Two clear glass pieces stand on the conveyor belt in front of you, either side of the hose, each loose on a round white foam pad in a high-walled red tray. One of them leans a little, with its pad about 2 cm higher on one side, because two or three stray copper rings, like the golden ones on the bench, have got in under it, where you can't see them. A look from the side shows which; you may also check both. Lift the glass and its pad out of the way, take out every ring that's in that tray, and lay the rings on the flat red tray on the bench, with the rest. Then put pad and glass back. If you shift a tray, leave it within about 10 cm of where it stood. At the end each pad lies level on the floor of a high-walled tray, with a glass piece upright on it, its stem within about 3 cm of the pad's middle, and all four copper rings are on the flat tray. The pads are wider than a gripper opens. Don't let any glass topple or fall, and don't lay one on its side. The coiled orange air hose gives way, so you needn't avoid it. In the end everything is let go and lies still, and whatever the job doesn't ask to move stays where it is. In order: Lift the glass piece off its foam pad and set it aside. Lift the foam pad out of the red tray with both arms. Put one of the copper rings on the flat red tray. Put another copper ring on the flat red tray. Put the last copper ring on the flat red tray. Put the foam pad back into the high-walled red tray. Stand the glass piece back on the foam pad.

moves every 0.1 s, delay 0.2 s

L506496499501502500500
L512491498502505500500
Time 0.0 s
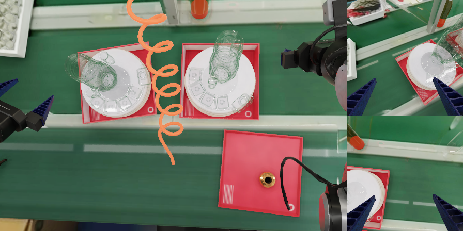C581 R560656309496584554599498510104e568629221 L398654289532559574591501459103e389623175

L526481495505510500500
L537474493507514500500
L543470492508516500500
L543469492508516500500
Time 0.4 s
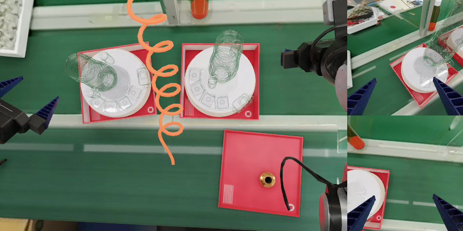C581 R560656309496584554599498510104e568629221 L409647287543554573585504447103e389623175

L537472493507514500500
L531477494506512500500
L521484496505508500500
L513490498503505501500
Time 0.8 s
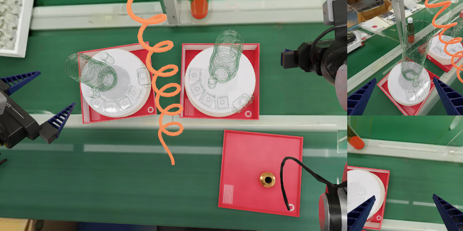C581 R560656309496584554599498510104e568629221 L425636284558546567572510431103e389623176

L506495499
L502498500
hold
hold
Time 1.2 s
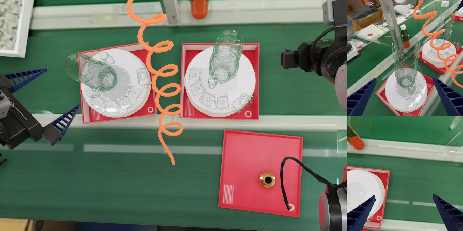C581 R560656309496584554599498510104e568629221 L428633284560545566569512429103e389623177

L503502502
L506504504
L511507511
L516510516
L519511518500499500500
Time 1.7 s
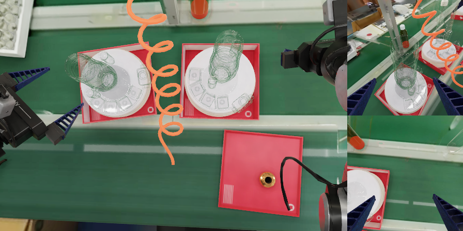C581 R560656309496584554599498510104e568629221 L430635286560545566569513429103e389624179

L520512519
L518510516500500501500
L514509513
L509505509500500500460
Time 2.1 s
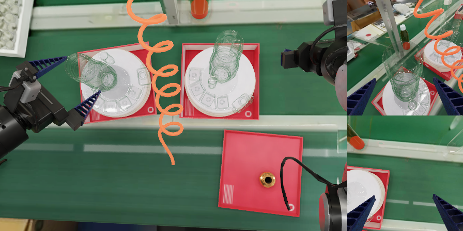C581 R560656309496584554599498510104e568629221 L438640293559546566569514429103e392626185

L506503505500500500460
L502501503500500500460
L501501501500500499470
L500501500500500499481
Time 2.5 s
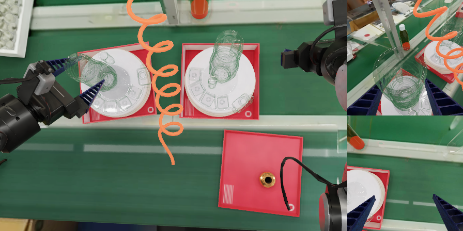C581 R560656309496584554599498510104e568629221 L440641296559546566569514429060e393627188

L500501500500500500481
L500501500500500500481
hold
L500496500
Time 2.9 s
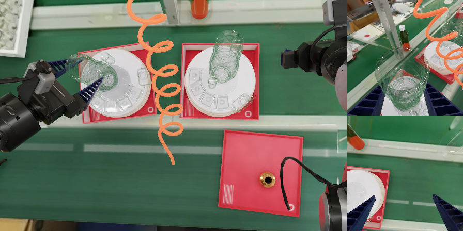C581 R560656309496584554599498510104e568629221 L440641296559546566569514429060e393626188

L500492499
L501485499497500498490
L501478501495500497490
L500474504495500496490
L499475505495499496490
L499481504497499497490
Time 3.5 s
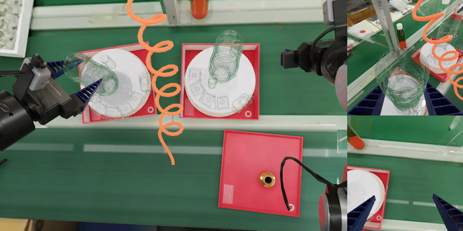C581 R560656309496584554599498510104e568629221 L440637294561550561569505428060e391623191

L500485504500500498490
L500489503
L500491504
L500492503
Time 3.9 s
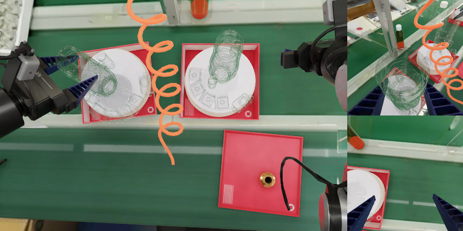C581 R560656309496584554599498510104e568629221 L440634295562551559569500428060e390620194

L500491503
L501491503
L501493502
L500496501
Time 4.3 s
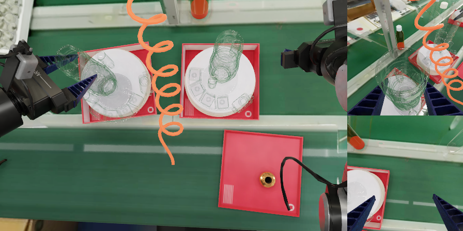C581 R560656309496584554599498510104e568629221 L440633295562551560569500428060e390620195

L500497501
hold
hold
hold
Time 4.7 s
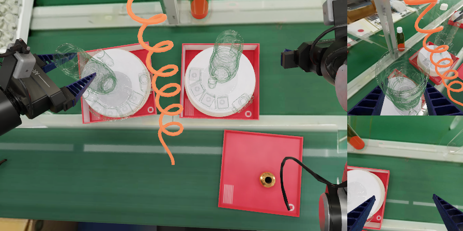C581 R560656309496584554599498510104e568629221 L440632296562550560570500428060e389620194

L493500501500498500490
L486500502500496500490
L468501504500491500490
L454502505499487500490
L445503507499485500490
L444502506500485500490
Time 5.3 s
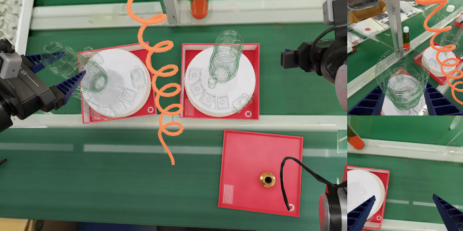C581 R560656309496584554599498510104e568629221 L426631297553550568579500438060e388619190

L443502506500484500490
L443503506499485500490
L443503506499485500490
L442502506499484500490
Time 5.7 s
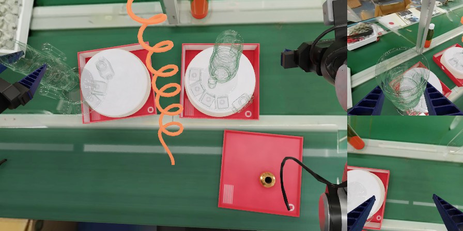C581 R560656309496584554599498510104e568629221 L406631299540550577589500454060e386618186

L443502506499484500490
L443502505500485500490
L446504505500485500490
L448507504499484500490
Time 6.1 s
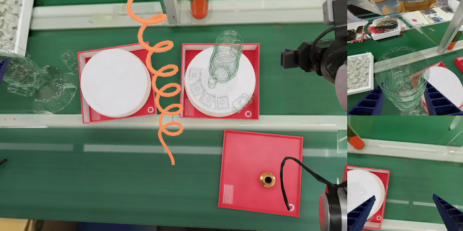C581 R560656309496584554599498510104e568629221 L380631302519550585598500478060e385616185

L466519503499490500490
L481529502500497501490
L493542500
L497547499
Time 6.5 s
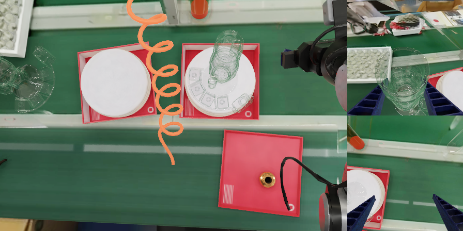C581 R560656309496584554599498510104e568629221 L368640304509549586599501489060e386619185

L500544499
L500540499
L501528499
L501518499
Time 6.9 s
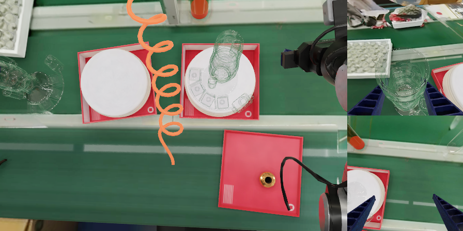C581 R560656309496584554599498510104e568629221 L367656303509550586599501489060e390624185

L501510500
L501507500
L501504500
L501503500
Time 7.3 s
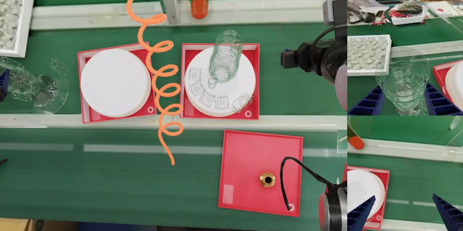C581 R560656309496584554599498510104e568629221 L367660303509550586599500490060e391625185

L501502500
L501502500
L501502499
L501502499
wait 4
R493497494496500500500 L500501499500500500540
R486493487492501500500 L500500499500500499540
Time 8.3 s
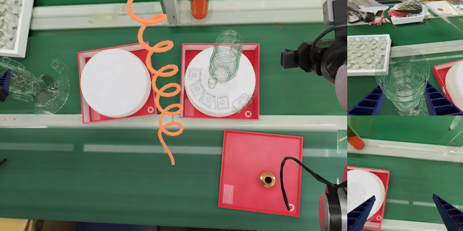C581 R560656309496584554599498510104e569628222 L367660303509550586599500489060e391626185

R469485474484501500500 L500503497499500500534
R457480462476502499500e556419534 L500504497498500500514
R462483446477501495500e546418529 L500500492
R462487436480501495500e524435520 L499496488
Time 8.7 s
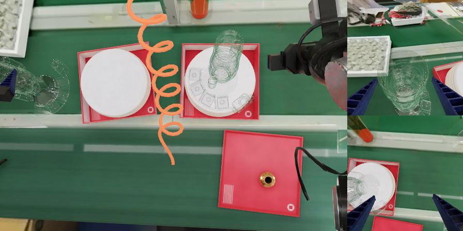C581 R545650298494594535600503509104e576614229 L368659303509550586599500489102e391625184

R463492438491498495500e512463509 L497488477
R463495446500495497500 L496482468
R460497444501494499500 L497480463
R459497443501495500500e491488508 L500481462
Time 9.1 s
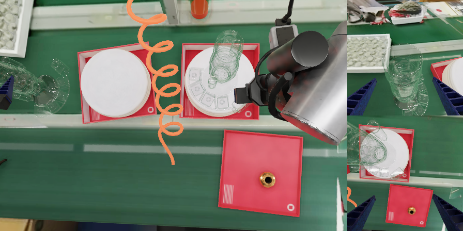C581 R531647276497597523600500509104e582598235 L367655295509550586599500489102e390625177

R459503453502494500500 L516492471499502499500
R458508463502494500500 L531504481498503497500
R457515480508490503500 L544514491497504496500
R457521495514485506500e490500504 L550520496496505496500
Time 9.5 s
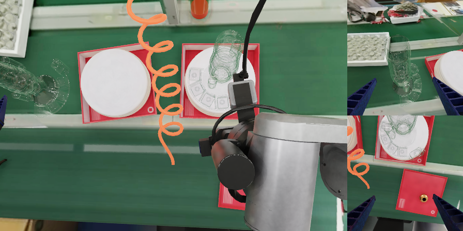C581 R514648255496597524599501515104e578597237 L373651283512550586599498488102e391625167

R457531507515483507500e497502500 L551522504496506496500
R459535520517483507500 L548522509496506496500
R458540522516483508500 L545522517496505496500
R457542524516484508500 L541522523496505496500
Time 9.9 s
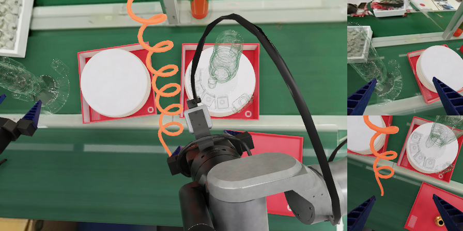C581 R494659260477587544592505538104e572602237 L392660285521554581598491481102e394629167

R458542525516485508500 L539524528496505495500
R458542525516484508500 L537525531496505495500
R459543526516484507500 L535525532496504496500
R460544527516485507500 L533524532497504496500
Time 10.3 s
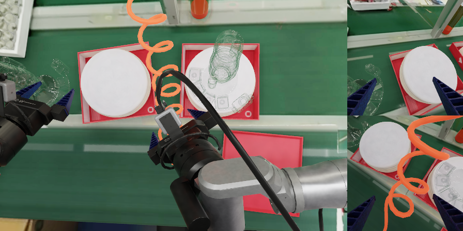C581 R474674271453568556579504562104e570613233 L409669296530557576595484474102e398633179

R467538523514487506500e481533480 L528520526497504496500
R474534520511490505500e480529480 L523516521497503497500
R483523515507494504500 L515511514498502498500
R492515510504497501500 L510508508
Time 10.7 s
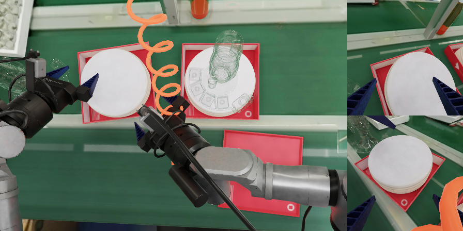C581 R457690281433548557563496577104e563625226 L421678308537558572593479469102e402634192

R496506505 L504504503
R498502501 L502502501
hold
hold
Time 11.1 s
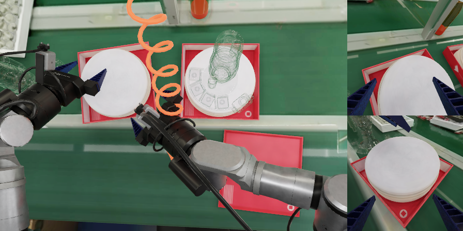C581 R456692283432547557562494578104e559629224 L422679310538559572592478469102e404634196

hold
R498503501 L500506500
R497507502 L500512500
R495513504 L501519499499500499500
R494517505499500499500 L502524500
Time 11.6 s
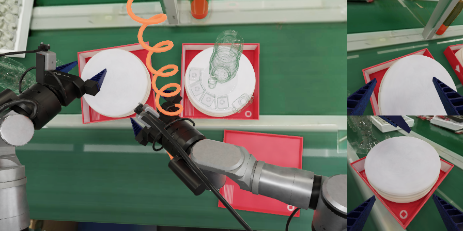C581 R455694284432546557562494578104e558629223 L422681310538559572592478469102e405635196

R497514505 L501519500498500499500
R499509504 L501512500
R496503504 L500504500500500499468
R494500504 L501502499500500499468
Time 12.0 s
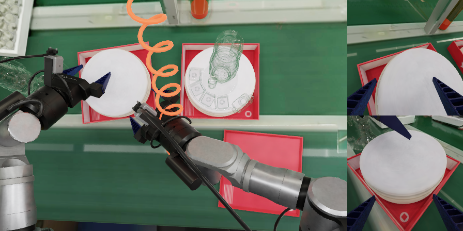C581 R453699285432547556562494579104e553630222 L422688310539559571592477469102e407636197

R494498506 L500501500500499500482
R494498505 L501502499
R495498504 L503502497
R495498504 L504503496
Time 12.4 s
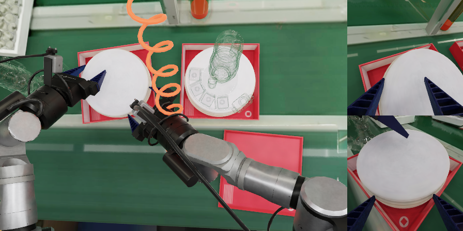C581 R451699287433548556562494578104e550630222 L421688311537559572593478470072e407636198

R496493503499500500500 L504500497498501498500
R497489502 L505498497497501498500
R496478502498499499500 L503493498494501497500
R496472502496499498500 L503487498493501497500
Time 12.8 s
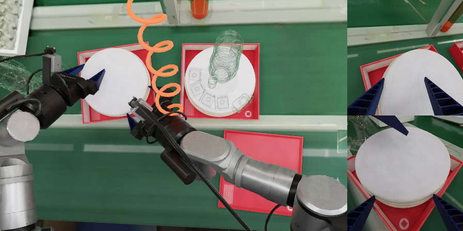C581 R451699287433549556562495578104e550627225 L421687311538559572593476470072e406635199

R496467504497499497500 L503484500493501497500
R496468503496499497500 L504485499493502497500
R496474504498499498500 L504490499495501497500
R497482503500499499500 L504495497496501498500
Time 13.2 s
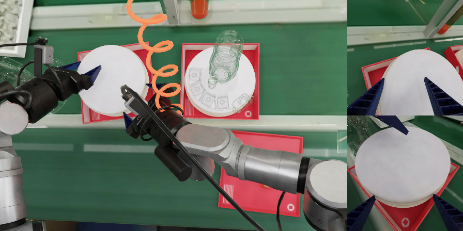C581 R450689287436557551562500578104e551618232 L421680312541563566591470472072e404631202

R497490502 L505500496497501498500
R497493503 L505501497
R498495502 L505503496
R498495502 L506503496
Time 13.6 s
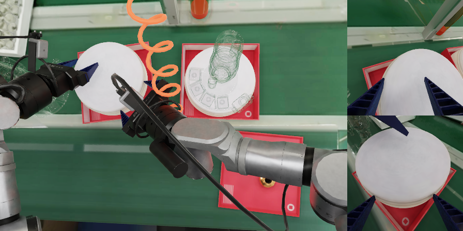C581 R450686288436558550562500578104e551612236 L420678312541564565591469473072e403630203

R498495502 L506503496
R498495502 L505503496
R498495503 L506503497
R498495503 L506503497
R498495503 L505503497
R498495502 L506503497
R498495502 L506502497
R498495503 L506502497
R498495503 L506502497
R497495497501498501500 L504502490499499499500
R497495492501496501500 L502503483499498499500
R495496480500491501500 L497504466498494500500
R494497470500488501500 L494504453499490499500
R493497461501486501500 L492503441500487499500
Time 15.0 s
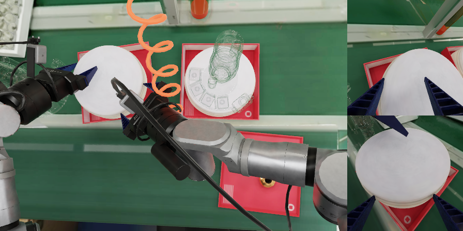C581 R450686283433558546557500582104e553612236 L419678306537564567593468479072e402632194

R492497455501484501500 L491503433499485499500
R491497453500483501500 L492502430499486500500
R490497454501483501500 L492501432500485499500
R489497454501483501500 L492500432500485499500
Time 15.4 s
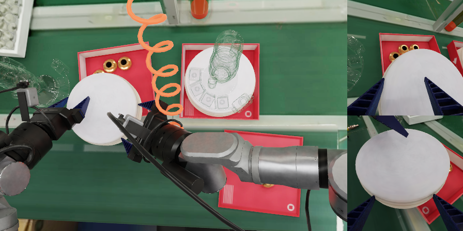C581 R448686262424558528535500594104e557610237 L412680276519565574595469503072e406635161

R489496454500483501500 L492501431500485499500
R489498458500483501500 L494503437500485499500
R489502462500483501500 L495506440500484498500
R491514475500490501500 L499516463500491498500
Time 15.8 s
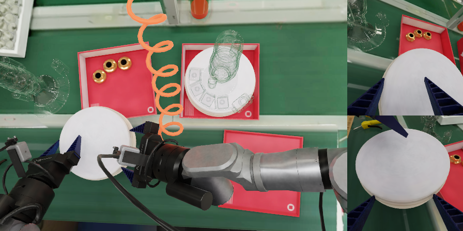C581 R445687244419558509511500599104e557609237 L407681249501564577592469525072e419632137

R493524486501497501500 L503527483e498486487
R496526493 L506529495e487492497
R496520496 L506527496
R496512499 L506517500
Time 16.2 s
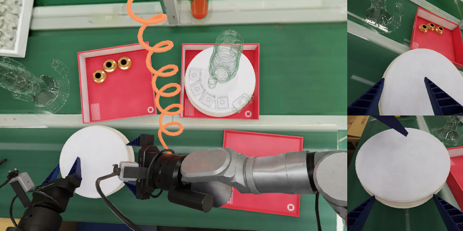C581 R444697239419558505506499600104e554613235 L405690242497564577590469530072e425628128

R496506499 L506510500
R500500499 L506505501500501499531e492497500
R504497498 L506502501500501499531e490495500
R508498498 L503500500500500499517
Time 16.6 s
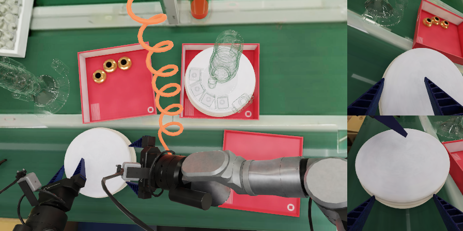C581 R444700239418558505506499600104e554616233 L406694242498564577590468529085e424628128

R511500499 L499498500
R508500500 L499498500
R503500500 L499498500
L499498501
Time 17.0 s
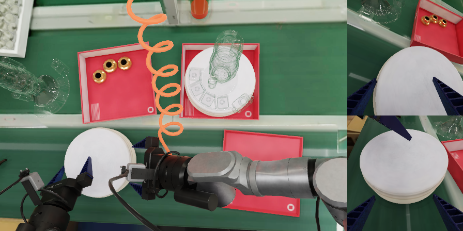C581 R447700239418557505505500600104e557617233 L407694242499565576590467529102e422627128

L499498501
L499498501
hold
hold
hold
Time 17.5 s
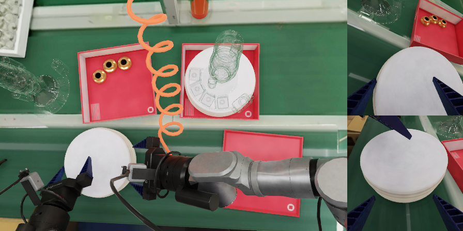C581 R447700238418557505505500600104e557616233 L407694242499564577590467529102e422627128

hold
R501493501 L500493500
R502487502 L500487500
R505471505 L501478507499501501460
R508459505 L502472515497502502460
R509450509500501500500 L507482538494507504462
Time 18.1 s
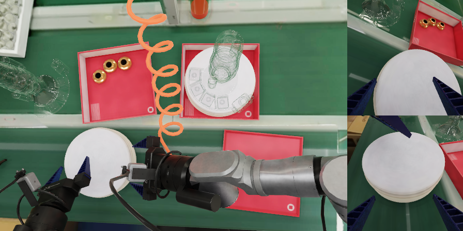C581 R448694239418557505506500600104e560611236 L407689242498566575590468530088e420628131

R510446511500502501500 L510497555489510506480e462531570
R512442518501506503500 L512504566488511507492
R514442522501510504500 L513508568487512507500
R514441523501511504500e530478496 L513510568487512507500
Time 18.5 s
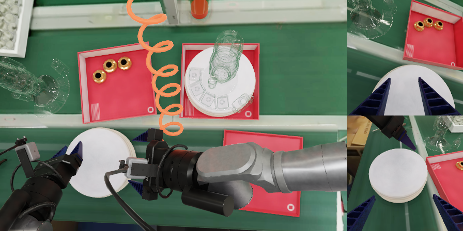C581 R453672245418556509511500599104e568596240 L410686262501576565595479523050e410635153

R514440523502510504500e527477495 L512509568487511507500
R514442524501511505500 L511510564486511507500
R515444525501511504500 L511509563487510506500
R515448525502511504500 L509508552489508505500
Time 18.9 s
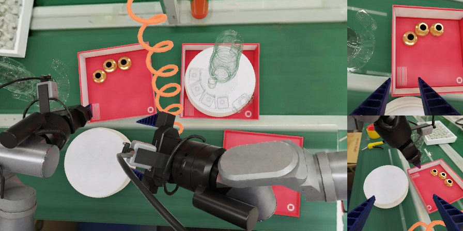C581 R460647256417551524528500596104e579585238 L414690289502588548599492509050e405634192

R515451525502511504500 L508507541490507504500
R521450530499514501500 L506506526493505503500
R527445538498517498500 L504503517496502502500
R529448542499518495500e503458489 L502503506
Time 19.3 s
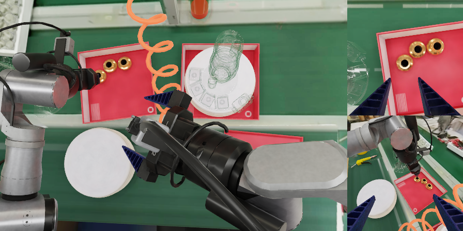C581 R469624270423549541548502588104e585570235 L417693308501593536600500499050e412626219

R531456544498519494500e498467491 L502501502
R526465537498517496500 L501502499
R522470532499514497500 L502501499
R514482520498509498500 L502501500
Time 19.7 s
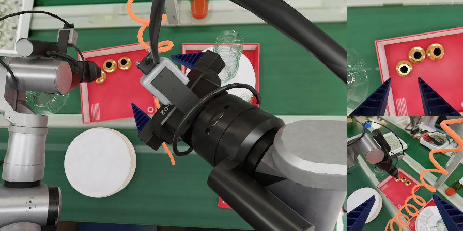C581 R481608286440556557569500573104e586558231 L417693309500594535600500499050e415623223

R509487514499506499500 L502501500
R504495506500503499500
R500498502
hold
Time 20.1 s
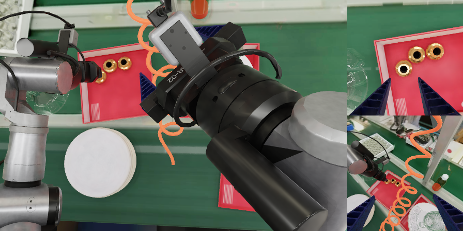C581 R484604291445557561574500567104e584554230 L417693309500594534600500499050e415623223

hold
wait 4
L500505500501498500500
L499509501502496500500
L499521501503493500500
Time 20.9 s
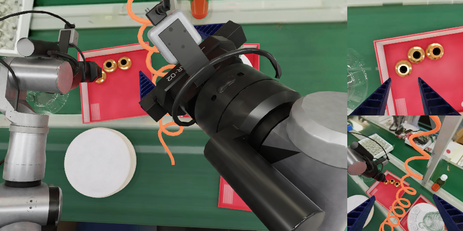C581 R484604291445557561574500567104e584553231 L417694310500594535600500500050e415624222

L499528502504491500500
L500530497501495499500
L499525497
L499517498
